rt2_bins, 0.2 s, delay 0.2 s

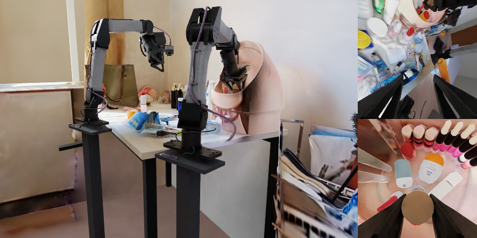R 439 -203 179, 50 -1 -86, -4 -100 -1, 44. L 295 136 280, -6 -71 -70, -53 -57 62, 56. Camera -655 -873 305, 71 67 -20, 69 -73 0

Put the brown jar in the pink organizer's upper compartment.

0 128 128 128 128 128 128 173 128 128 128 128 128 128 95
